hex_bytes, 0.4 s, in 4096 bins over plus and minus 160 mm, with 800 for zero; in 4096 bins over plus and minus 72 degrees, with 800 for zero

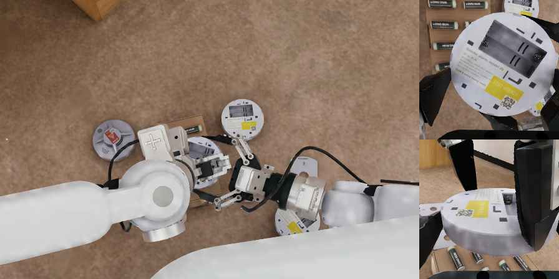R -28 976 262, -92 17 35, 30 -26 92, 97. L -20 975 256, 21 91 36, 95 -27 14, 96. Camera 1192, 0 95 30, 100 0 0

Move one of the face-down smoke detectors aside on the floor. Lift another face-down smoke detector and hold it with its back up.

8037F880C8008008006D2800800800800800800000
